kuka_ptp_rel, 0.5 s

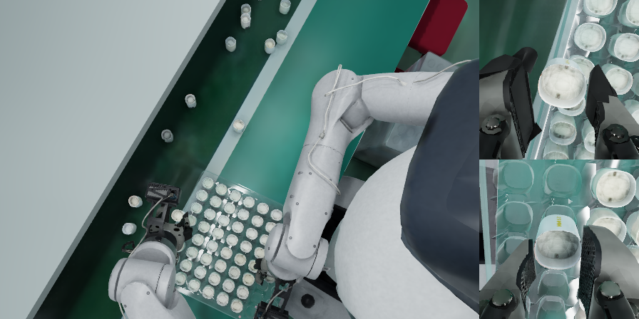R joints -37 -90 -3 -102 -46 2 79, 145 172 90, -5 34 -94, 99 16 0, 28. L joints 61 -51 -60 -102 39 -39 -70, 407 152 130, 17 -48 -86, -94 -34 0, 29. Camera 266 103 1011, 9 -16 -98, -88 -48 0

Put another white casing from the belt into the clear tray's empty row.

R: PTP_REL {A1 1.43, A2 0.82, A3 -2.52, A4 0.28, A5 0.68, A6 1.09, A7 -3.26}
R: GRIP(0.0)
L: GRIP(0.0)
